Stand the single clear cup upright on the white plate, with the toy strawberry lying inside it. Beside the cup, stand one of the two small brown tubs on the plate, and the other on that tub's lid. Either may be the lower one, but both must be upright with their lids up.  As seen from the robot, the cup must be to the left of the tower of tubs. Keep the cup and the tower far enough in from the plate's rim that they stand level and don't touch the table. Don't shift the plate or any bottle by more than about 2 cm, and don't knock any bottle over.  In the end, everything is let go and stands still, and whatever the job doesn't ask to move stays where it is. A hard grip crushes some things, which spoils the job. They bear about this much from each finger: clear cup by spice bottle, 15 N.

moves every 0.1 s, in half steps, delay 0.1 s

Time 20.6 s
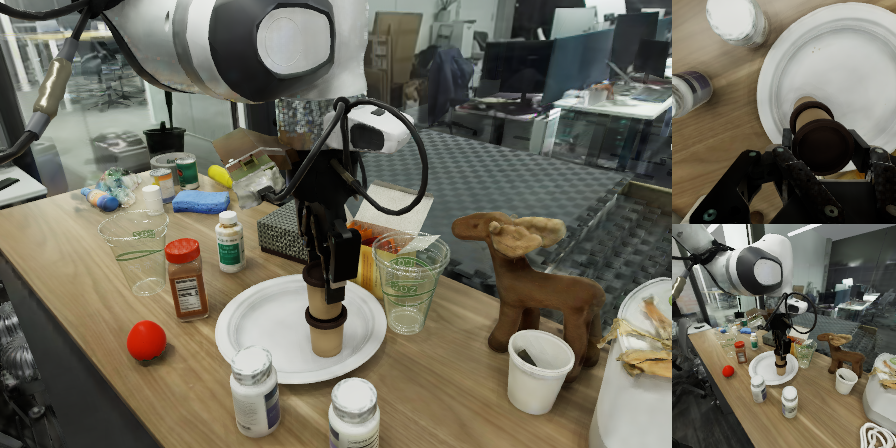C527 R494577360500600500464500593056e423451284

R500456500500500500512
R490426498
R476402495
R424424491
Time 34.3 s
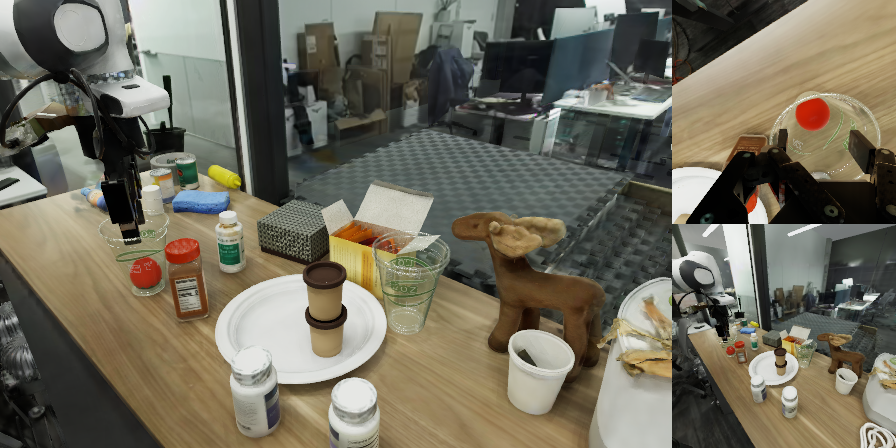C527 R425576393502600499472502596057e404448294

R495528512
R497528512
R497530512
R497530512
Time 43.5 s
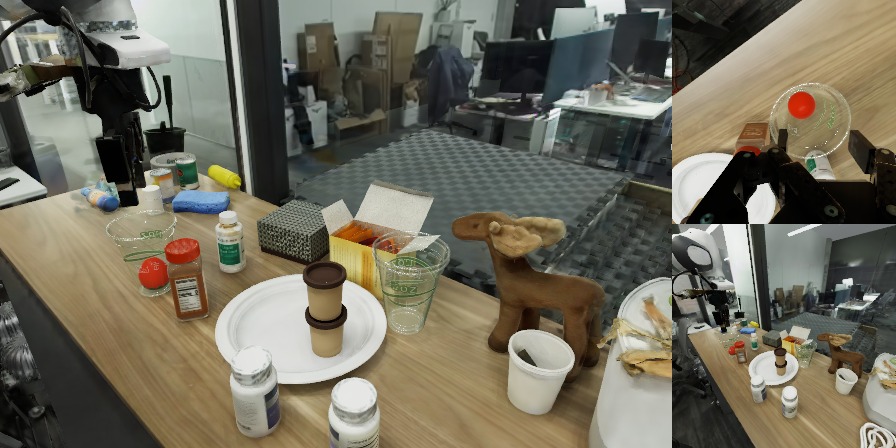C527 R427563393499600501479499598057e401444288

R506510504
R508508506
R508508508
R508508508
R508508508
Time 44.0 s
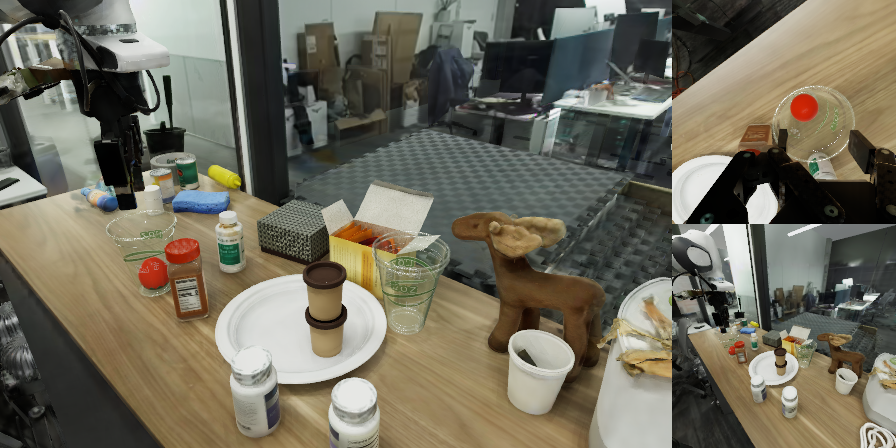C527 R427563393499600500479500598057e401445288

R508506508
R506504508
R506502510
R504500508
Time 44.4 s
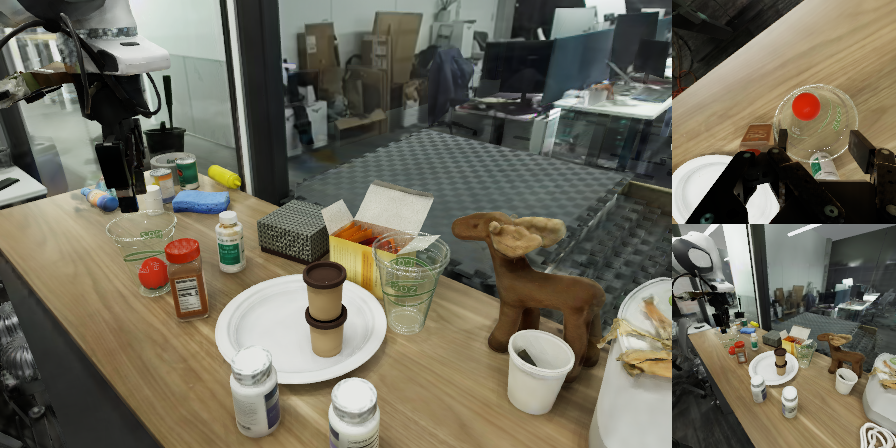C527 R427564393500600500480500598057e401445289

R502498506
hold
hold
hold
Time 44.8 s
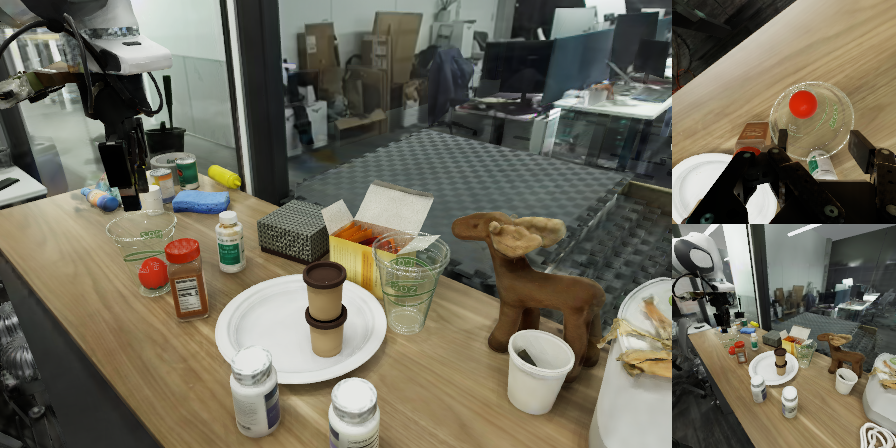C527 R428564394500600500480500598057e401445290

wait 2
R500506498
R500512498
R498518498
R498522498
R498524498
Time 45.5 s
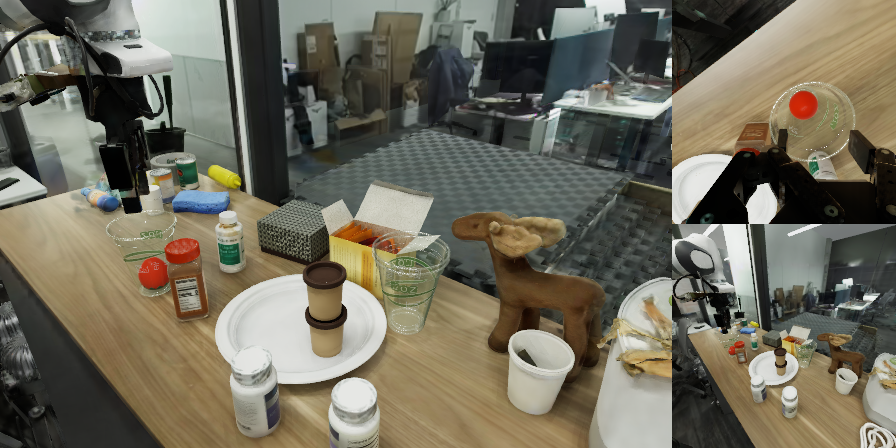C527 R428566394500600500480500598057e401446291

R498524498
R498520496
R498520496
R498520496
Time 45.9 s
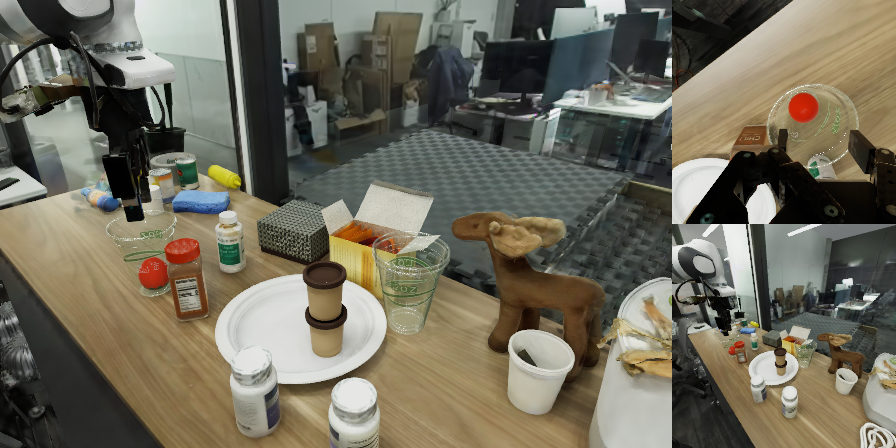C527 R428569395500600499479501598057e402447292

R498520494
R498522494
R498522492
R498524492
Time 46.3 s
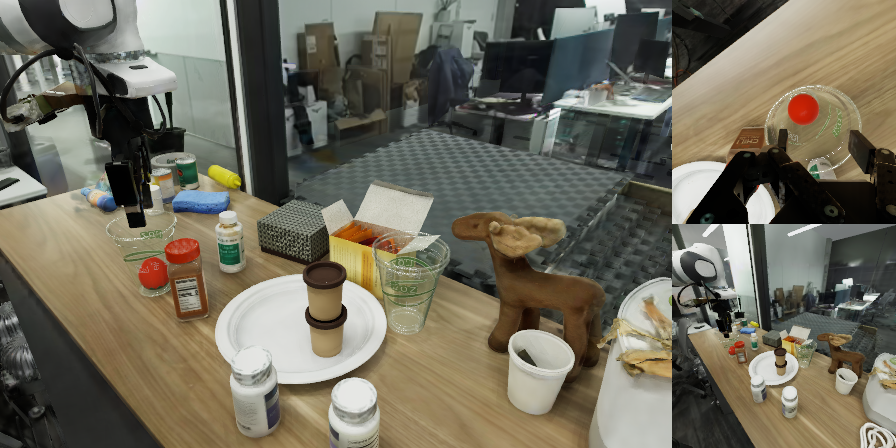C527 R428571395500600499479500598057e402448293

R498520492
R498520492
R498520492
R498516492
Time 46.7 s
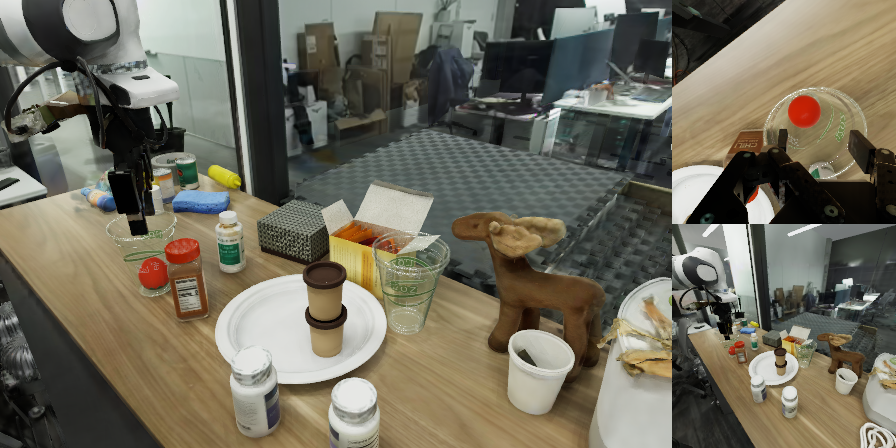C527 R428574395500600499479501598057e403449294

R496518492
R496518492
R496516492
R498518492
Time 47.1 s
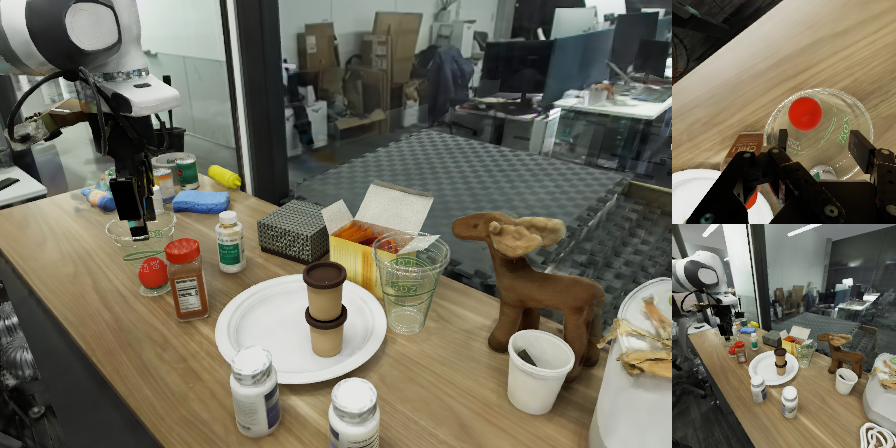C527 R428576395500600499479501598057e403449295

R498518492
R498518492
R498518492
R496518492
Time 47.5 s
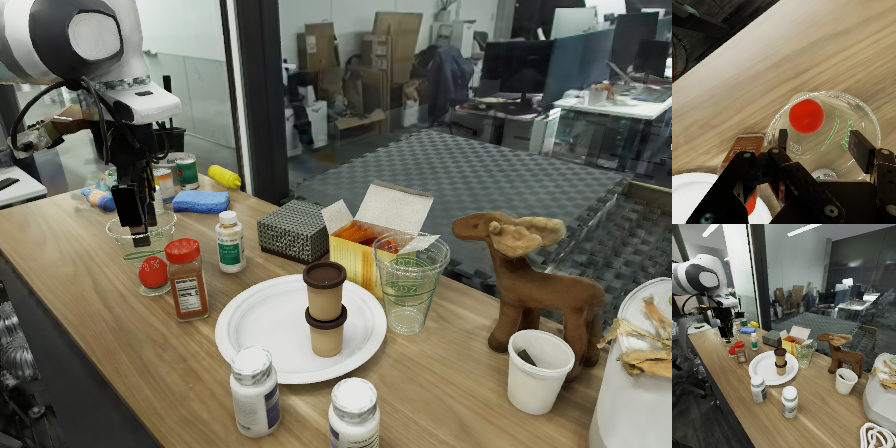C527 R428578395500600499479501598057e403450296

R496520492
R496522492
R496524490
R496528490
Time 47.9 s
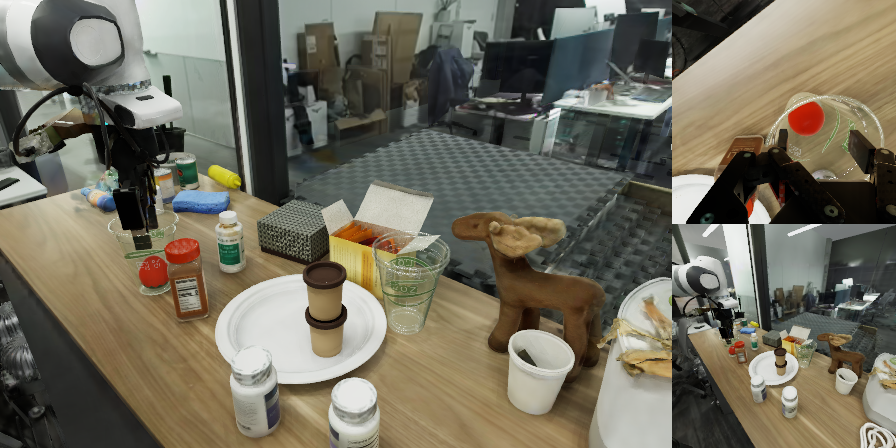C527 R428579395500600500479500598056e404450297

R497532488
R497536488
R500500500
hold
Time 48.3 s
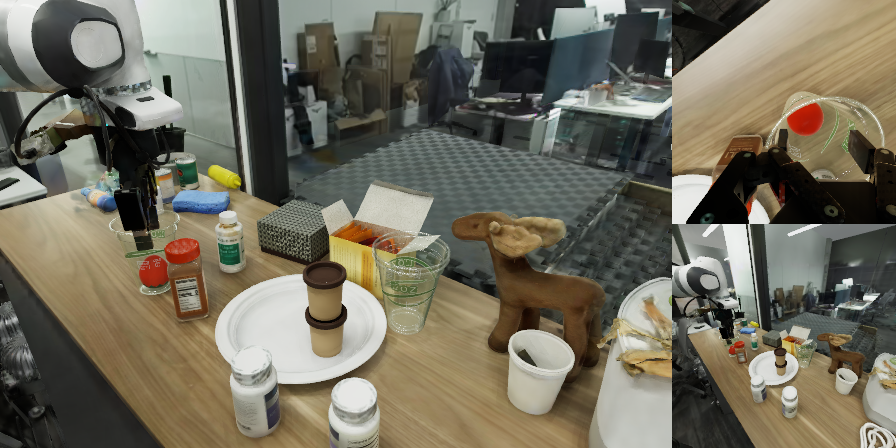C527 R428580396500600501479499598056e404451297

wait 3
R500486498
R500470498
R500460498
R498456496
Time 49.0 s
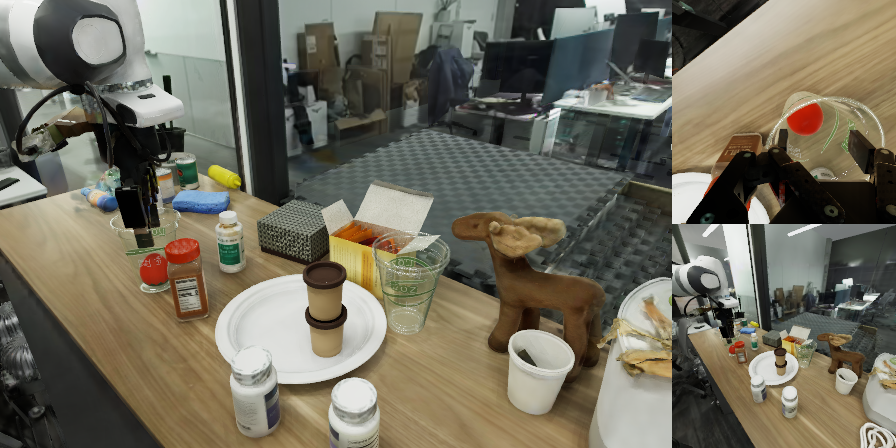C527 R428578396500600500480500598056e404451297

R496462494
R494472490
R492480490
R493486488
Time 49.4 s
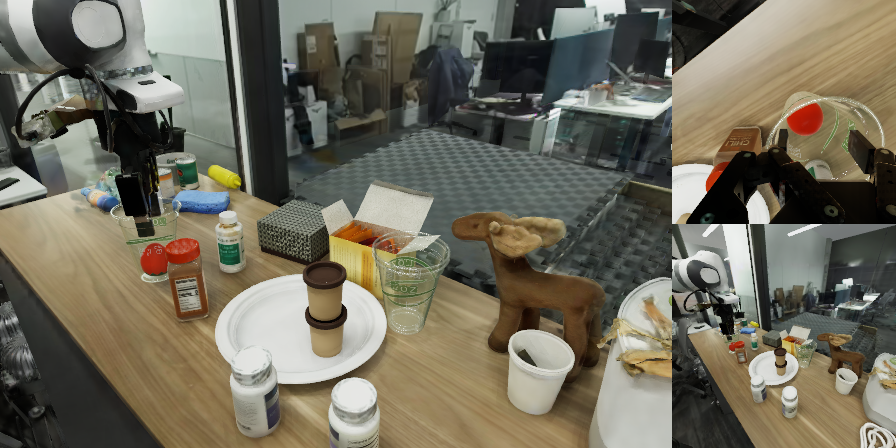C527 R429575397501600500480500598056e403450296

R495488488
R495488488
R494488490
R494490492
R494494492
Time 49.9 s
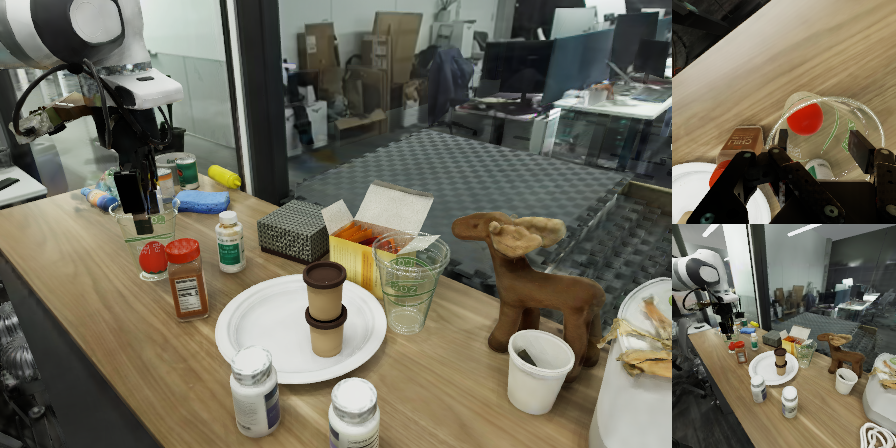C527 R429573397501600500479501598056e403449295

R494500494
R494502494
R496504498
hold
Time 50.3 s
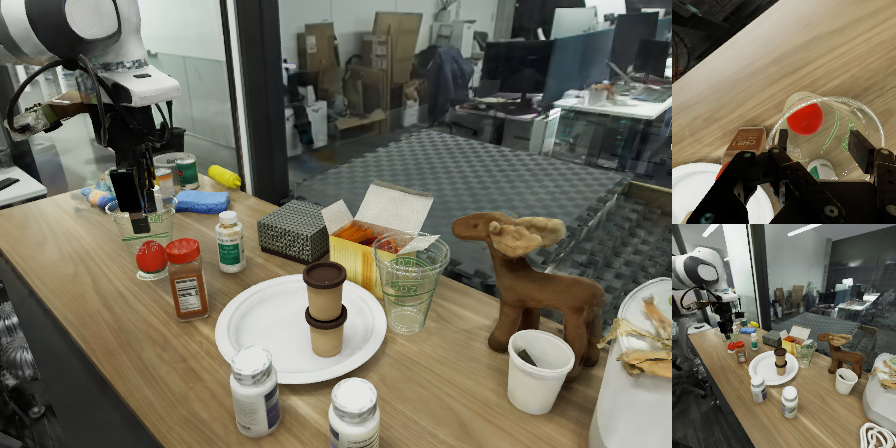C527 R428573395500600499480501598056e402449295

hold
R500500504
R500500504
R500500504
R502500504
R502500504
R502500504
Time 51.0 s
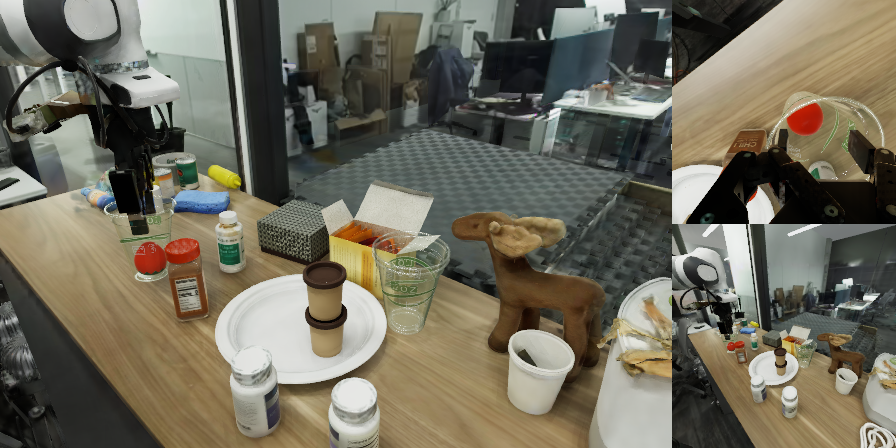C527 R428573395500600499480501598056e402449295

hold
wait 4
R500482500
R500462500
R502414500
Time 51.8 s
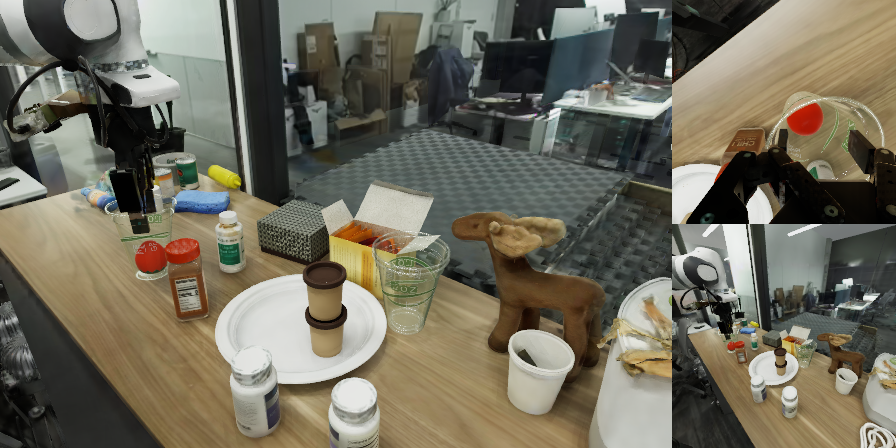C527 R428572396500600500480500598056e402448293

R502374496
R527352483
R553346470
R598386452
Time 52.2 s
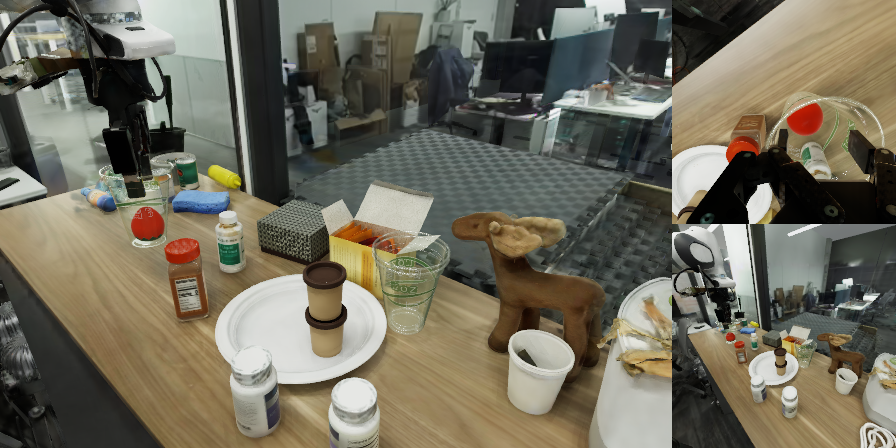C527 R430554396501600502479498598056e401444287

R635428438
R657482429
R663516429
R655550433494500502500
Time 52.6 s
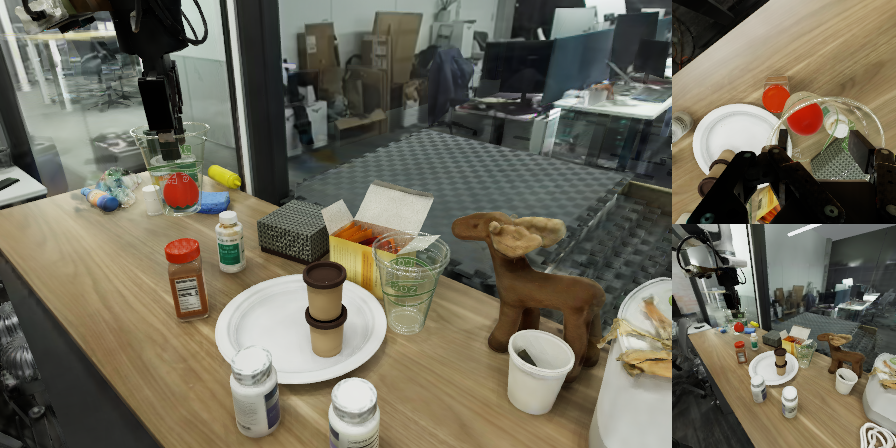C527 R452545386501600502480498598056e403442282

R647574441
R622604460
R603628473
R569632487
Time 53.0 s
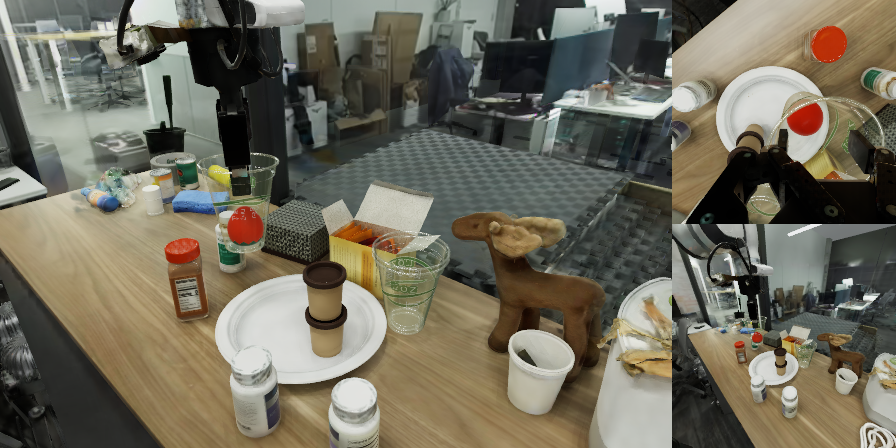C527 R472556376501600501480500598056e409445284

R544626496
R522602503
R512580507
R508558506
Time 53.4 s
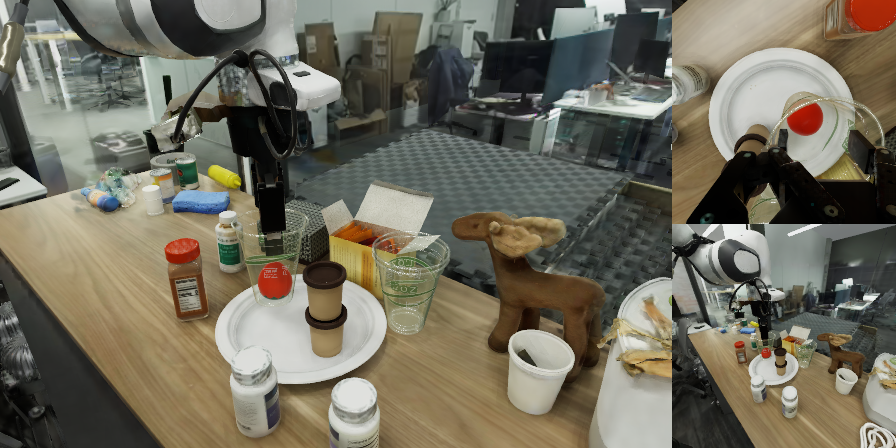C527 R477573375500600500479500598056e415450289

R506546504
R506536504
R506532502
R506526502
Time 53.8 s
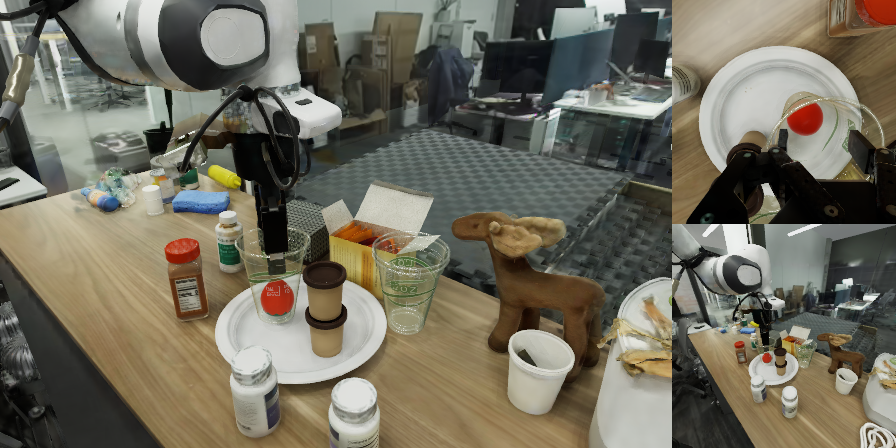C527 R477578375500600500479500598056e417452291

R506524502
R506518502498502500492
R506514500498502500492
R506508500498502500494
